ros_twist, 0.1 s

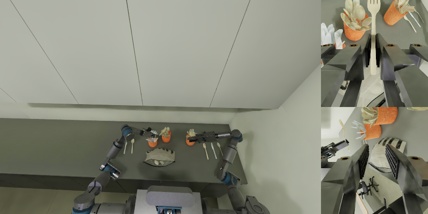R 548 -194 231, 11 84 -53, -12 -52 -85, 29. L 566 78 235, 29 -60 -74, -58 -73 37, 7. Camera -41 18 1283, 67 4 -74, 5 -100 -1

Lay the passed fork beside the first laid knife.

right_twist: {linear: {x: 0.000, y: 0.000, z: 0.000}, angular: {x: 0.00, y: 0.00, z: 0.00}}
right_gripper: {position: 0.031}
left_twist: {linear: {x: 0.057, y: 0.210, z: 0.091}, angular: {x: 0.07, y: -0.03, z: 0.38}}
left_gripper: {position: 0.000}
